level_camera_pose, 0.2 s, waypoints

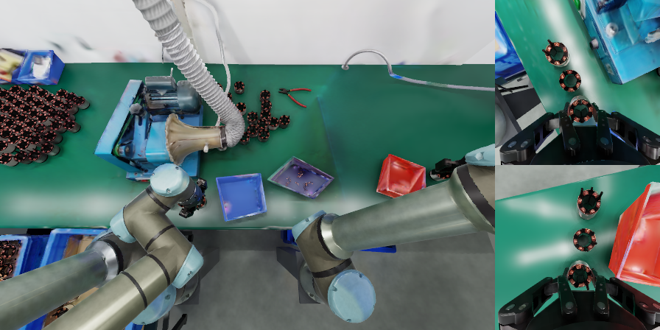R 772 749 220, -1 100 0, -97 -1 25, 49. L -179 740 108, 0 100 0, 41 0 91, 50. Camera 788, 0 95 32, 100 0 0
R693687305499600500403499525049 L455685277500600500541500591050

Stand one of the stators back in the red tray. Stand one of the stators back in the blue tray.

R693676305499600500403499525035 L456673277500600500540500592035
